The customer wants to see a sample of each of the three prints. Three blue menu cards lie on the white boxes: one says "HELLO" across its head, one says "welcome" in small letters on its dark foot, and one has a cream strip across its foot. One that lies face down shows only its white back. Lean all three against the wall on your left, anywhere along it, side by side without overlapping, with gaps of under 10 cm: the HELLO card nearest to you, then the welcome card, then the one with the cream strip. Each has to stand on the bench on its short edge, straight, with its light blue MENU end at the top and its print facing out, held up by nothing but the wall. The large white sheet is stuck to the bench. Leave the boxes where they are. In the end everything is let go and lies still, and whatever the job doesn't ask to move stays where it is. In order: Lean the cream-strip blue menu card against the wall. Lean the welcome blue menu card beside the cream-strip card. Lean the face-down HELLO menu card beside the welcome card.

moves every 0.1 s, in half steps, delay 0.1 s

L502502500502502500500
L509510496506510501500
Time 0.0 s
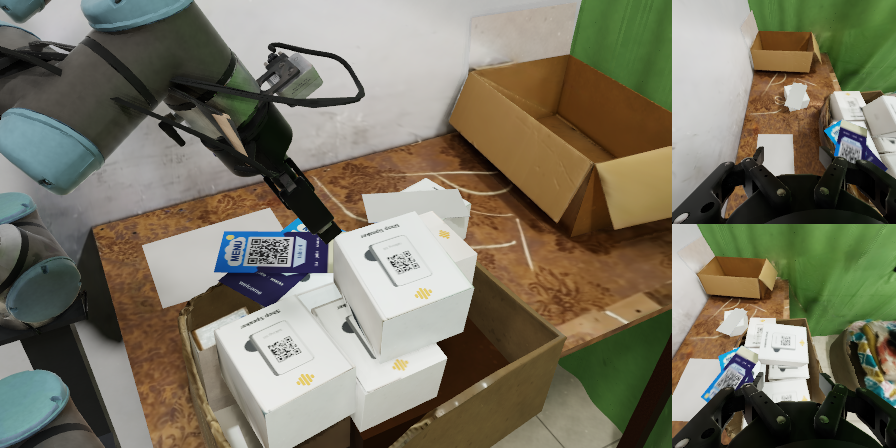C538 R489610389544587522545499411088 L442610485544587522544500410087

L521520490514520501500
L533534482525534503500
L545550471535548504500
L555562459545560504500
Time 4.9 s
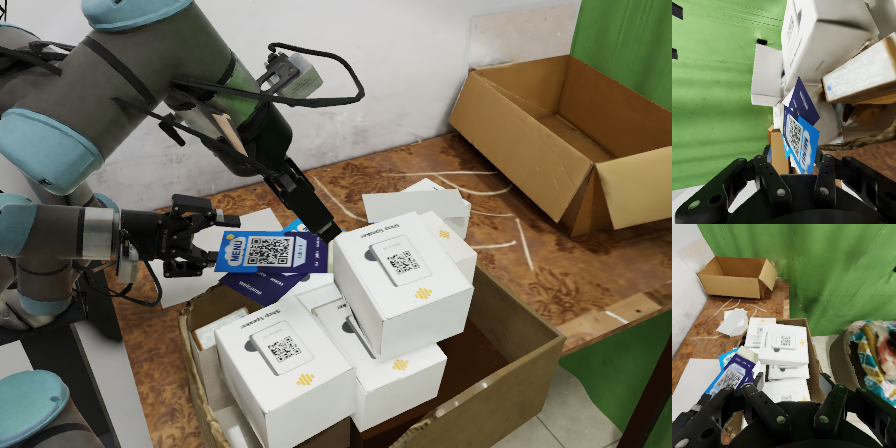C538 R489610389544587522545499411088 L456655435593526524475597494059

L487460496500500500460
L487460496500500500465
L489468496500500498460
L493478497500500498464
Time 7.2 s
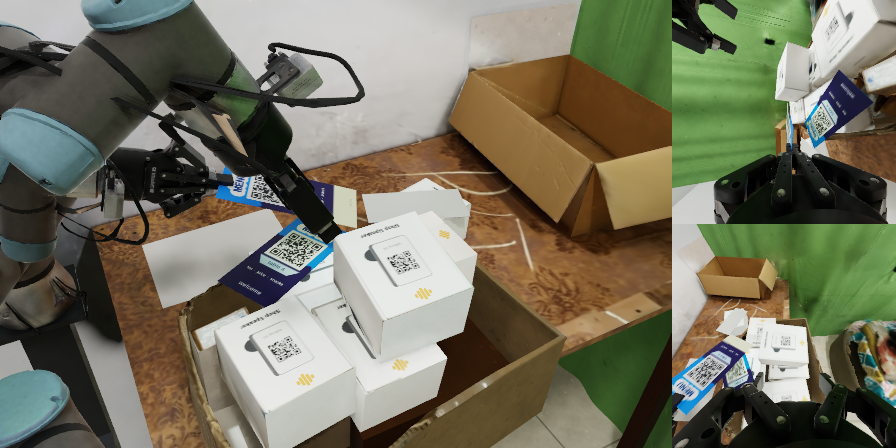C538 R489610389544587522545499411088 L455627442593526524475597493003

L499390537
L499426525
L499454514
L500476508
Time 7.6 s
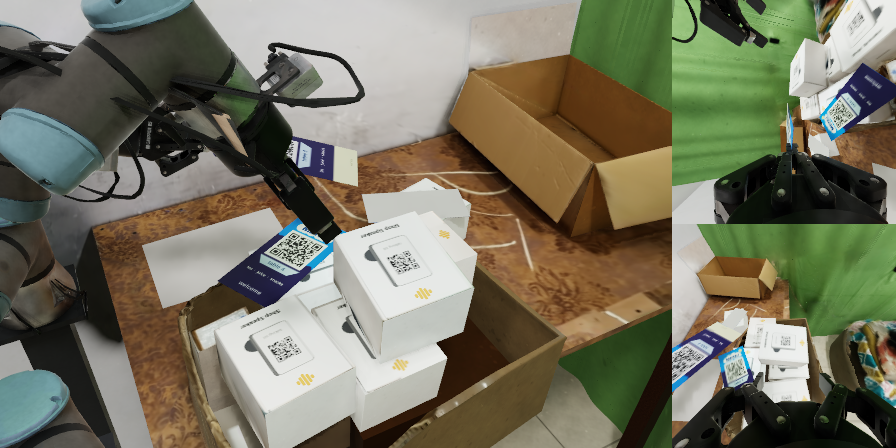C538 R489610389544587522545499411088 L455615446593526524475597493003

L499488504
L498494502
hold
hold
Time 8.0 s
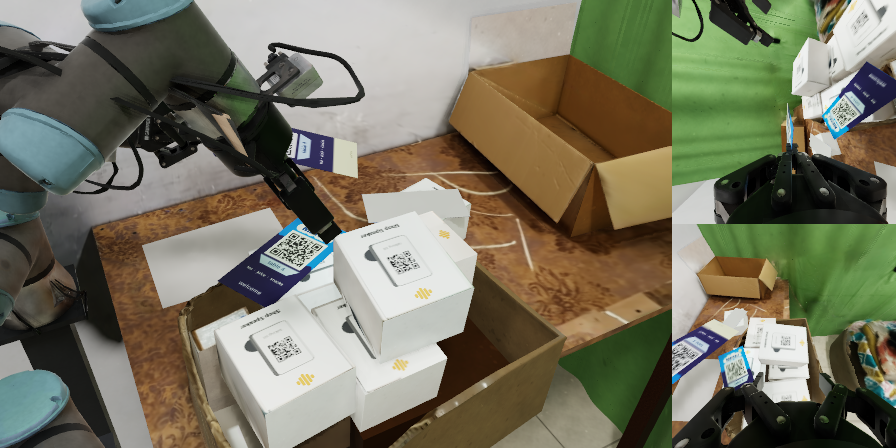C538 R489610389544587522545499411088 L455614446593526524475597493003

hold
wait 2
L504502501502500500496
L509504506505500503496
L521506516512500508496
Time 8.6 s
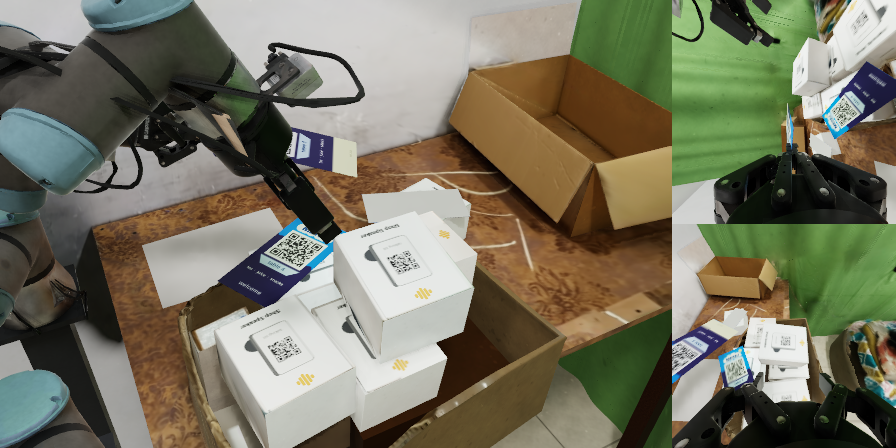C538 R489610389544587522545499411088 L455613447593526524475597494003

L536508530519498515496
L551512543527498523496
L564516559534498530496
L575520573540498537496
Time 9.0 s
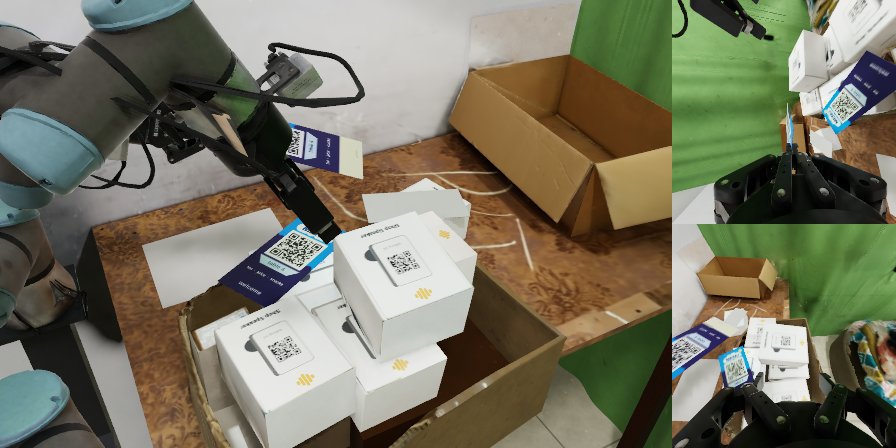C538 R489610389544587522545499411088 L459614450591530527468595502003

L584526590545500544496
L593532605548502552496
L598538620552504557496
L600544634553508563496
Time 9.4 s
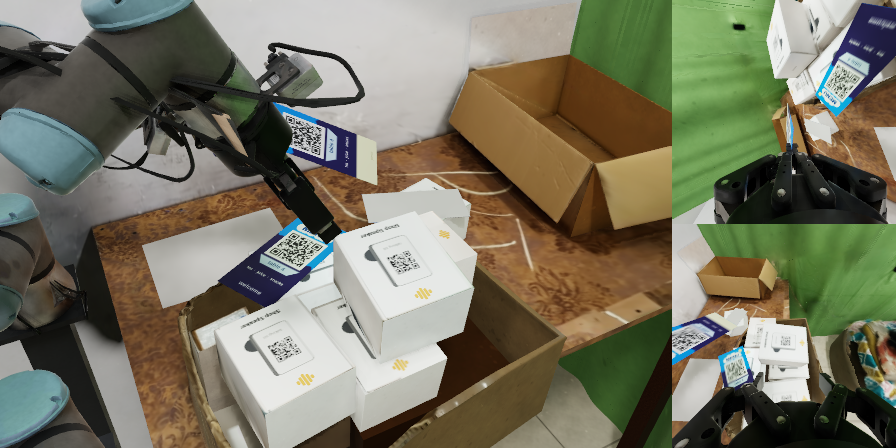C538 R489610389544587522545499411088 L470617461585541534451585519003

L599552646554510569496
L597558659553514574496
L591566670551518578496
L585572679548522581496
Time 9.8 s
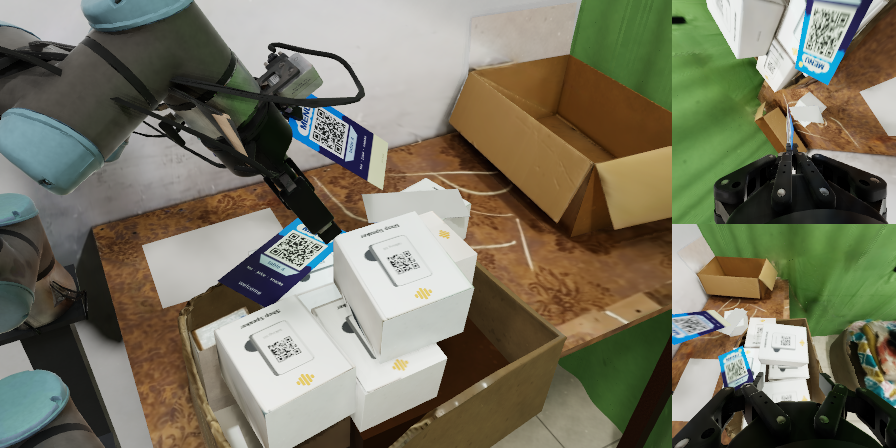C538 R489610389544587522545499411088 L482623479572555541431562538003

L576578685544524583496
L564582691538528584496
L553588694534530583496
L543590695528534582496
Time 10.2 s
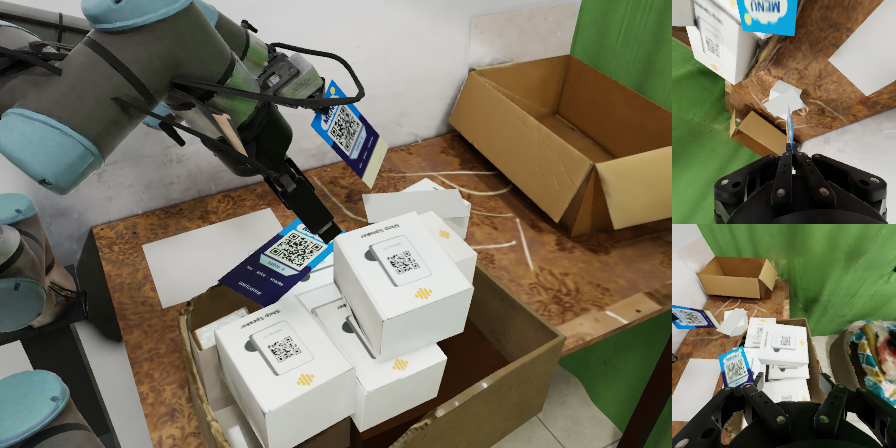C538 R489610389544587522545499411088 L491632501555569546421527554003

L530594694521536581496
L519594688517538578496
L510594681512538575496
L500592671507538570496
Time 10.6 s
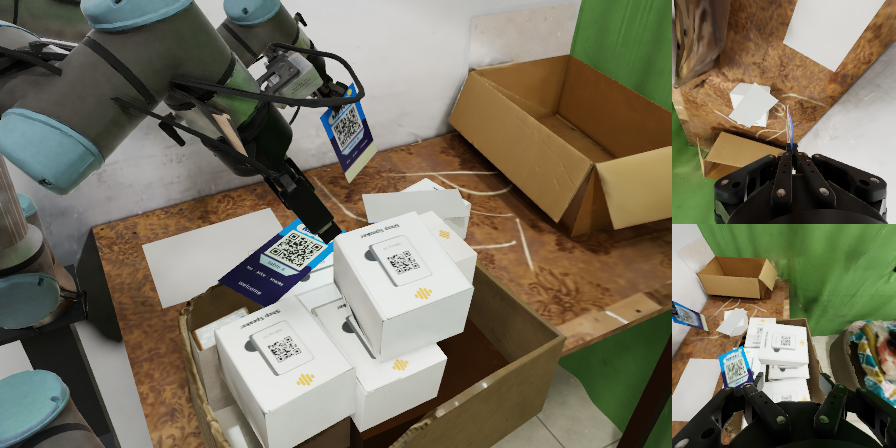C538 R489610389544587522545499411088 L494643524537580546426495567003

L491588660502536565496
L487584647499534559496
L482576632497532551496
L481568614496528543496
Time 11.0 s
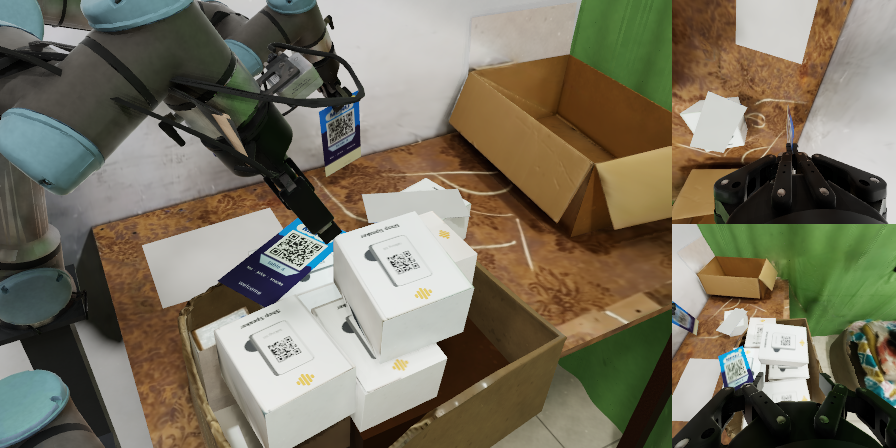C538 R489610389544587522545499411088 L493653542521588543441476577003

L481560595495524538496
L482548577495520529496
L486536556496514521496
L490524534496508513496
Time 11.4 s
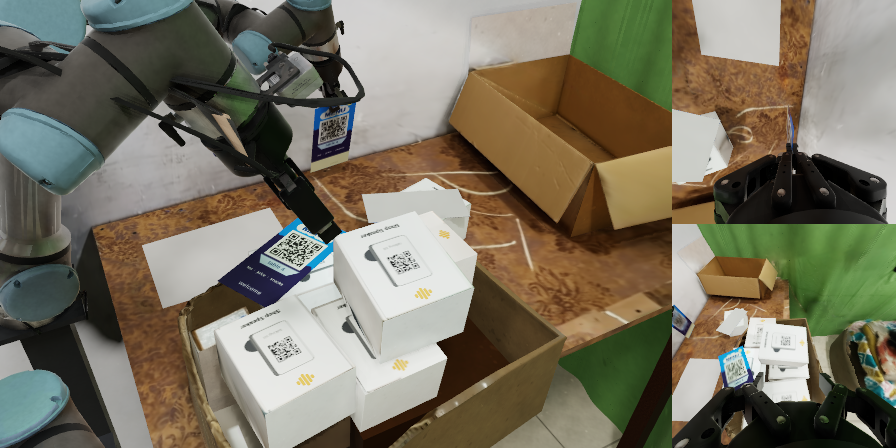C538 R489610389544587522545499411088 L491659553512591540453470583003

L495516519498504509496
L498510511
L499506506
L499504504
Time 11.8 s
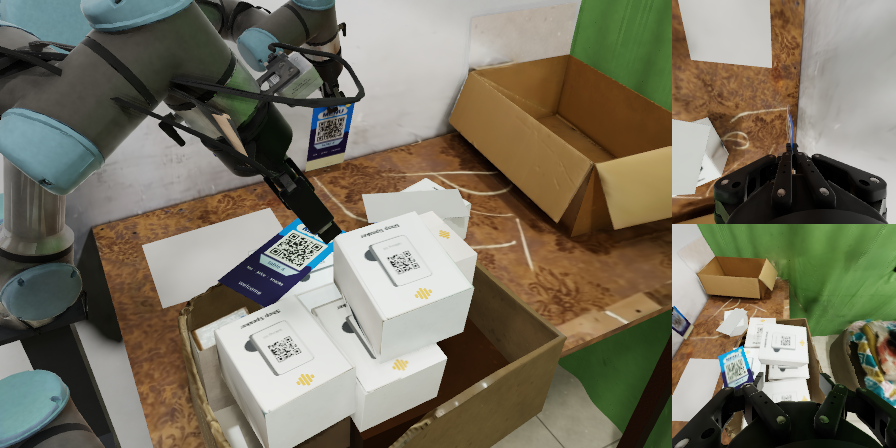C538 R489610389544587522545499411088 L491661556510592539455469584003

L500504502
hold
hold
hold
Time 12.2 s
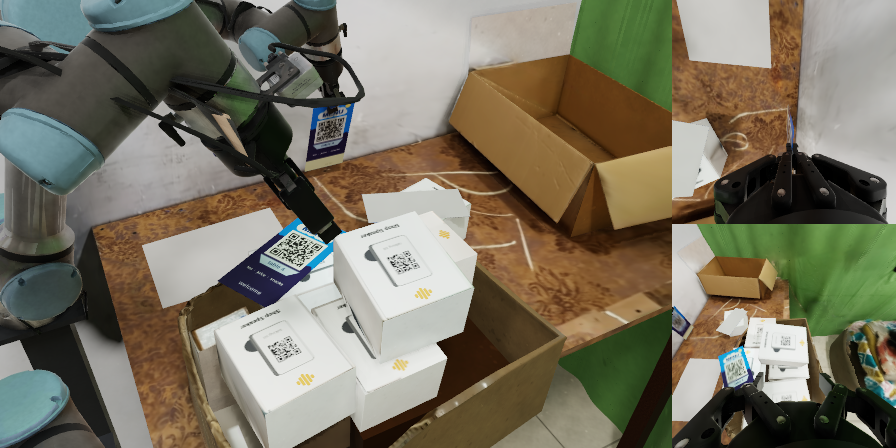C538 R489610389544587522545499411088 L491661556509592539455469584003

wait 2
L499510496
L499522494
L499530494
L499538494
L499544494
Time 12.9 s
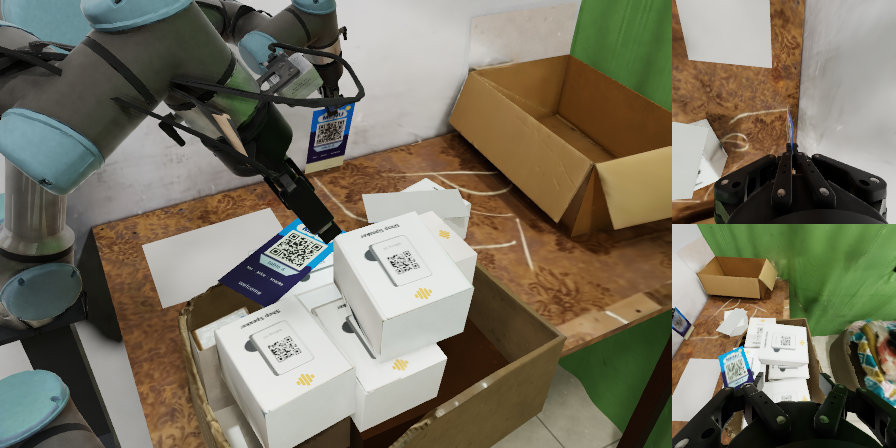C538 R489610389544587522545499411088 L491664556510592539455469584003

L499538496
L499534496
L500530498
L500524498498500500514
